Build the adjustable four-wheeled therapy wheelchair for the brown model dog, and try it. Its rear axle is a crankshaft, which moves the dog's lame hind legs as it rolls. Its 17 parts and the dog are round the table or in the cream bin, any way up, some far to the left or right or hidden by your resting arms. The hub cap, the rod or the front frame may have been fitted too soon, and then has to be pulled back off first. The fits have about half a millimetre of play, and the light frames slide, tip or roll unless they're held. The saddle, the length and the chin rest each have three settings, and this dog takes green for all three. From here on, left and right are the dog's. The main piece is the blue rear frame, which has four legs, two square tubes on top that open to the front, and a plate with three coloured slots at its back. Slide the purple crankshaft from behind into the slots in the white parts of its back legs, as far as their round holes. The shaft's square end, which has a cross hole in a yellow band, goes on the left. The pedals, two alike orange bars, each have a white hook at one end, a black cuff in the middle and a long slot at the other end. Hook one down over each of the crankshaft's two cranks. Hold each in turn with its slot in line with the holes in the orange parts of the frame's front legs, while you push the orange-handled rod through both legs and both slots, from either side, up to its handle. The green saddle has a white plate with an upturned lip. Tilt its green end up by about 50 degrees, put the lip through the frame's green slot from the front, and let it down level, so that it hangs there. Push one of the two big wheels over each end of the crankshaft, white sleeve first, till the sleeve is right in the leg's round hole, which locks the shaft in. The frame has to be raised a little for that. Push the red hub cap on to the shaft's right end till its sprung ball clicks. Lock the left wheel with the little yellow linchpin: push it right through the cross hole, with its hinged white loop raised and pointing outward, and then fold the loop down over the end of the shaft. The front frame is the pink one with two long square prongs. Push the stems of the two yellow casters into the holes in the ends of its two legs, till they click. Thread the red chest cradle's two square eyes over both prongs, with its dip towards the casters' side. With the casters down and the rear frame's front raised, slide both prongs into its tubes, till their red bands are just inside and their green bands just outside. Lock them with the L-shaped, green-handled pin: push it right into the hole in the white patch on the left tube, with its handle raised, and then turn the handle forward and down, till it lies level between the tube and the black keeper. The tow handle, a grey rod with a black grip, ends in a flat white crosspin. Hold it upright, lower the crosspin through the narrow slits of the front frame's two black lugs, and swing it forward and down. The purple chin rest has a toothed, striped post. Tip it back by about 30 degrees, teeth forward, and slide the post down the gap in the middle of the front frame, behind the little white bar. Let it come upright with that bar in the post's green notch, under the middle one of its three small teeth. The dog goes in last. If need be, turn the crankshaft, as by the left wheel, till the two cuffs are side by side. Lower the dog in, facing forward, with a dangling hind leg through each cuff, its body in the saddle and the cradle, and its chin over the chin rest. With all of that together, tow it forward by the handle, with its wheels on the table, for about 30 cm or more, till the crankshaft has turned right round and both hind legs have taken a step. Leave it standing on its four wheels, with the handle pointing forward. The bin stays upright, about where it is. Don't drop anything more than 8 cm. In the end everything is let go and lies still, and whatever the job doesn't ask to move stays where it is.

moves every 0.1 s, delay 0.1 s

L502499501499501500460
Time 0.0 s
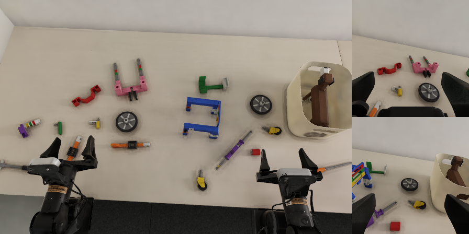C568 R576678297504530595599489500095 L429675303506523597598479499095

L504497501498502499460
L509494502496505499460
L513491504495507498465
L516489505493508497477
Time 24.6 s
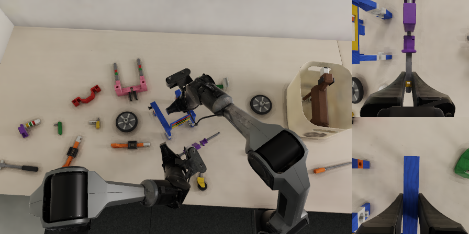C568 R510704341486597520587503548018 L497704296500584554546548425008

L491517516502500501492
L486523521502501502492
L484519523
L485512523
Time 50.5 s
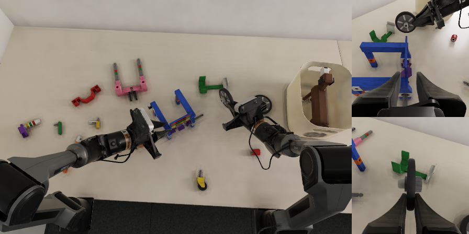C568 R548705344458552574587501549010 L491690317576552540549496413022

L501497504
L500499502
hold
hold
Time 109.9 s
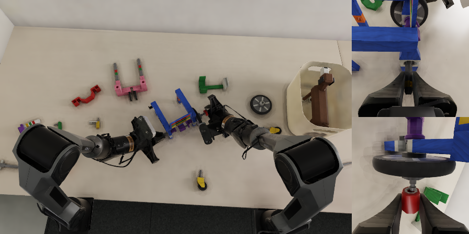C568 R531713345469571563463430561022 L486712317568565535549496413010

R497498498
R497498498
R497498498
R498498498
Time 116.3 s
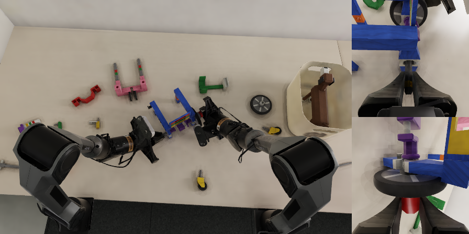C568 R526712344466569563465428560022 L486712317568564536550495413010

R500505498
R501504499499500499490
R502503500
R503502501
R505502501500500499490
R500500500
R500500500500500500490
hold
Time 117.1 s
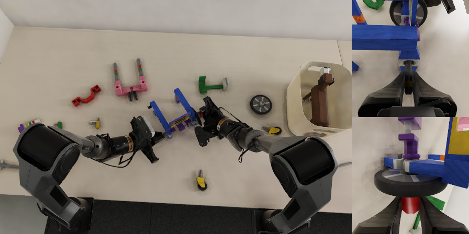C568 R526712344466569563464428560022 L486712317568564536550496413010

hold
R502500501
R503500502
R504500502
R505500503
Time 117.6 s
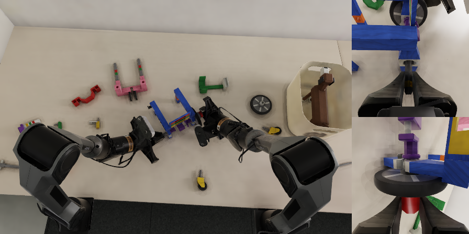C568 R526712344465569563465428560022 L486712317568564536549496413010

R506500504
R507500505
R507500505
R508500505
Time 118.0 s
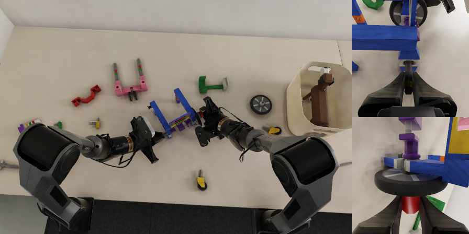C568 R526712344464569563464428559022 L486712317568564535549496413010

R508500505
R508500505
R508500505
R508500505
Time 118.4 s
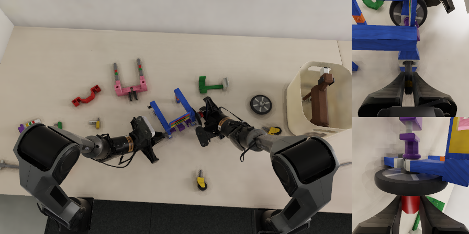C568 R526712344464569562463428559022 L486712317568564535550495413010

R507500505
R506500504
R500500500500500500490
L499502500
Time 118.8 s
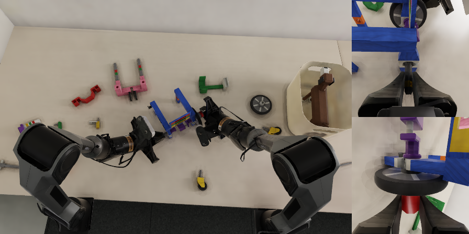C568 R527712344464569562463428559022 L486712317569563536549495413010

L499502500
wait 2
R499500499
R498500499
R497500499
R497500499
R497500499
R498500499500500500514
R498500499500500500509
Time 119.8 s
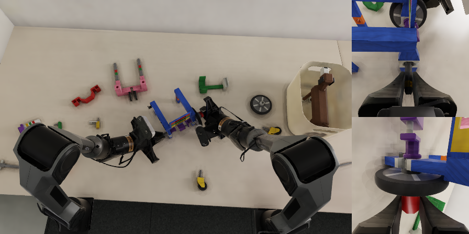C568 R527713344464569563463428559023 L486712317568564536549496413010

R498500499500500500507
R497499498
R496499498
R497499498
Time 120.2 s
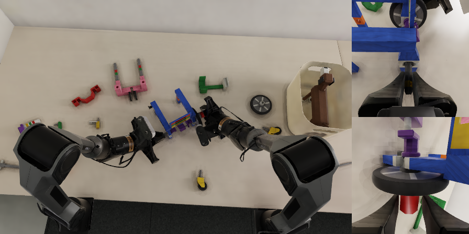C568 R527713345465569563464428559031 L486712317569564535548497413010

R497499498
R498499499
hold
hold
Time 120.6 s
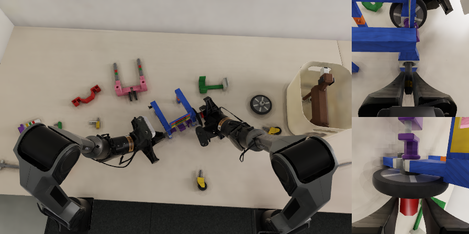C568 R527713344465570563464428559031 L486712317569564535549496413010

L499500500499500501514
L499500501499500501509
L499500501500500501506
L501497502
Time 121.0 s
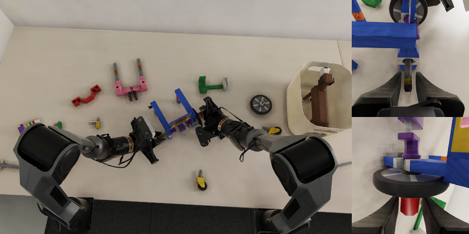C568 R527713344465570563464428559031 L486713316567566534549495413019

L502496503
L502496503
L502497502
L501498502
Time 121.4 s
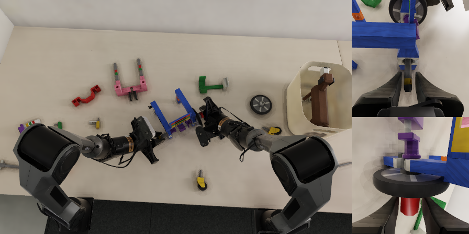C568 R527713344465570563464428559031 L486713316568565534549496413019

L501498501
L501498501
hold
hold
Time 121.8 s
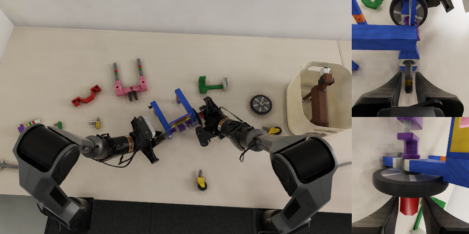C568 R527713344465570563464428559031 L486712317568565535549496413019

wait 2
R501499498 L498499499
R502497497 L497498498
R504495493 L494495496
R507494489 L490494493
R512491487499499497500 L485493491
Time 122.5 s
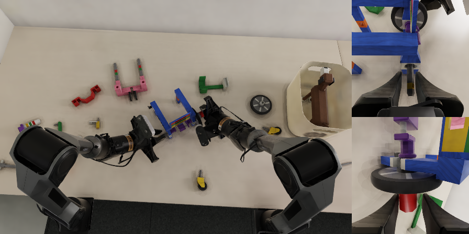C568 R527710343464569563464427559031 L486709318569562537549498413019

R516488488499499495500 L482495489497499503500
R528484496500497485540 L478495498499496505500
R540482503500496476540 L474497507500492507500
R555485509499494466540 L465494521502486509500
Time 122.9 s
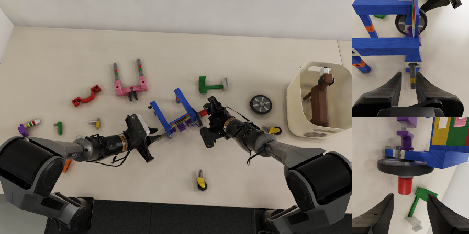C568 R534704342471572563455432557064 L481705318567563540551501414019

R565486513497494461530 L458492529503482511500
R572494513494495460518 L449486535503476511500
R575501511491496460506 L443480538504473511500
R574513508487496463500 L437476533502471511500
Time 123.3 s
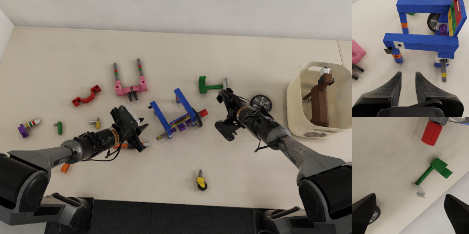C568 R554699346499581558428459556094 L467699329549566557569511428019

R572523507484496465500 L434473527499470510500
R562527504484497471500 L432471514496469507500
R553526502485497477500 L432470505495466505500
R533517500490498486500 L452481499494478502500
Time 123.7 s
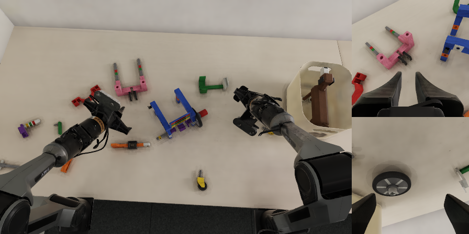C568 R574705349524585546419492558094 L448688335522568570587518455019

R520515501494498492500 L457478487490479497500
R512515502497499496500 L458472476487479492500
R509513502498499497500 L467467465486480488500
R506510501 L481469459486484484500
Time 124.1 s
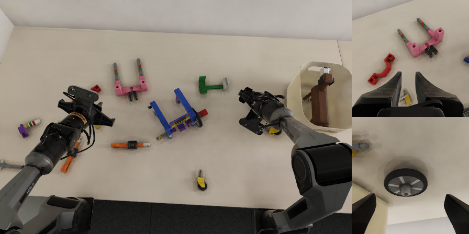C568 R579708349529586543417500556094 L435677331508573568597510478019

R504507500 L493481465488491488500
R503506500 L498487472491495491500
R502506500 L501495483494498495500
R502506500 L500499491496500497500
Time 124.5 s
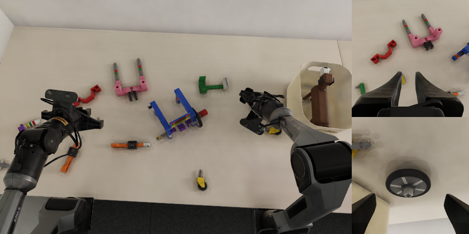C568 R580708349530585543417501556094 L433671322512578562599497485019

R502505500 L500502496
R501503500 L500502497
L500502498
L499502498
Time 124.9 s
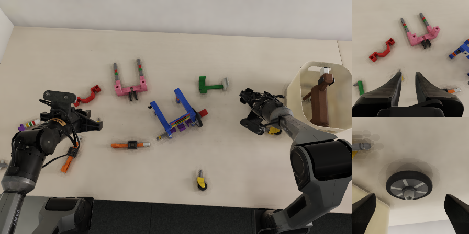C568 R580709349530586542417501556094 L434671321513578561599496484019

L499501498
hold
hold
hold
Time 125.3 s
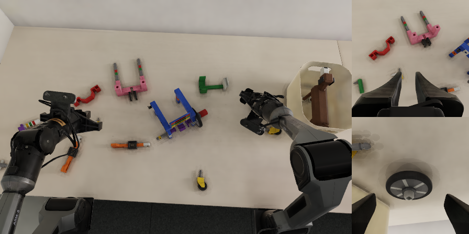C568 R580709349530586542417501556094 L433671321513579560599496485019

hold
R500497498499506500500
R499494497499511500500
R500499500500511500500
R503505501500509500500
R503507501500505500500
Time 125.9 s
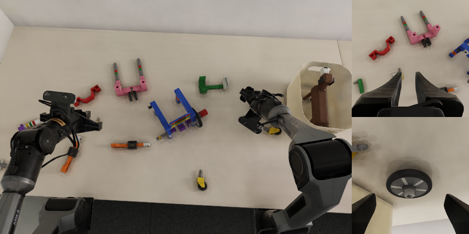C568 R580710349532586540423500563094 L433671321513579560599496484019

R502503501
hold
R500498501
R500498501
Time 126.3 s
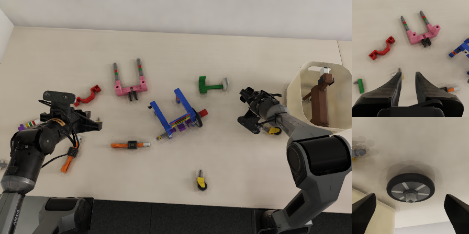C568 R581711350533586539424500564094 L433671321513579560599496484019

R500498501
R499498501
R499498501
hold
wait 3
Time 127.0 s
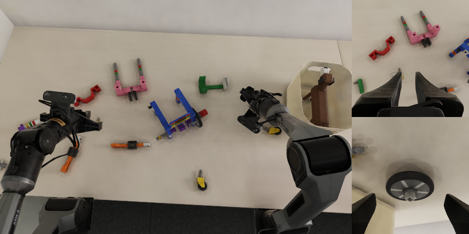C568 R581710350534586539424500565094 L433671321513579560599496484019

hold
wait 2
R501503501
R502505502
R502505502
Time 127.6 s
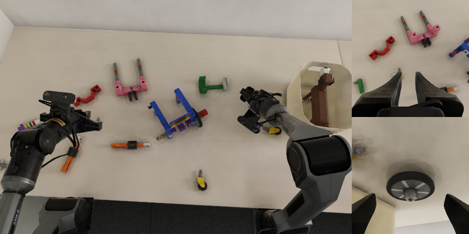C568 R581711350534586539424501565094 L433671321513579560599496484019

R501506504500500500500
R502507505
R502507505
R503507505
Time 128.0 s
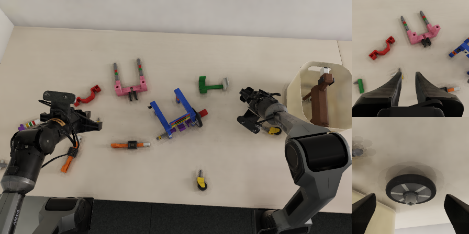C568 R582713350535586538424502565094 L433671321513579560599496484019

R503507505
R503507505
R502507506
R502508506501500501500
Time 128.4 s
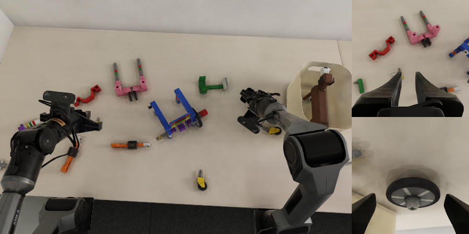C568 R583715351536586537424503565094 L433671321513579560599496484019

R502507506
R502507506
R503507506
R502506505
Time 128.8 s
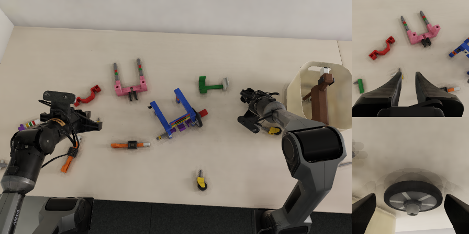C568 R584717352536586537425504566094 L433671321513579560599496484019

R501505505
R501504504
R501503504
R500502503
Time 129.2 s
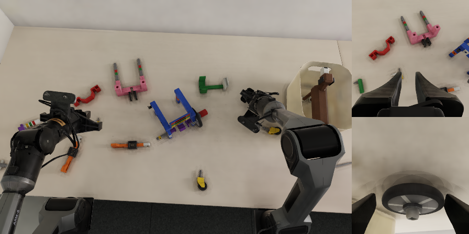C568 R584718352536586537425503566094 L433671321513579560599496484019

R500501503
R500501503
R500501503
R499501502
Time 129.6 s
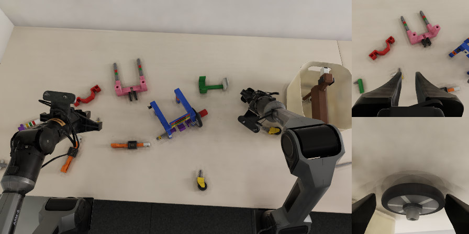C568 R584718353536586537425503566094 L433671321513579560599496484019

hold
hold
R500501500500500499460
R501500500500500499460
